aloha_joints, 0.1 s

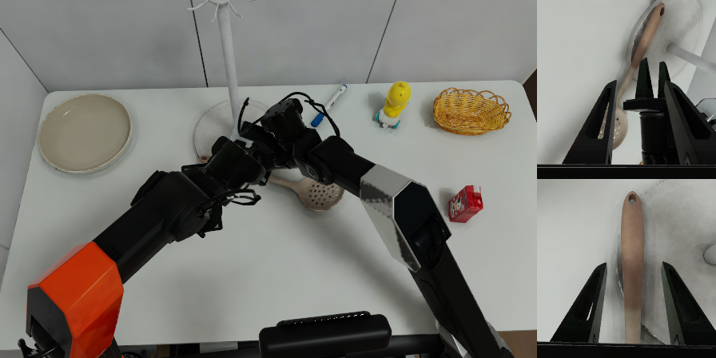R joints 41 141 -115 17 23 -22, 406 95 66, 25 73 -63, 95 -32 2, 39. L joints -45 104 -98 65 24 -136, 282 150 187, 52 10 -85, 84 10 53, 36. Camera -18 58 854, 44 -2 -90, -3 -100 1
[-0.784, 1.814, -1.719, 1.141, 0.427, -2.377, 0.40, 0.724, 2.463, -2.005, 0.304, 0.406, -0.378, 0.44]

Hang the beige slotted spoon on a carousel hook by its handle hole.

[-0.784, 1.814, -1.719, 1.141, 0.427, -2.377, 0.40, 0.728, 2.488, -2.041, 0.332, 0.411, -0.376, 0.44]
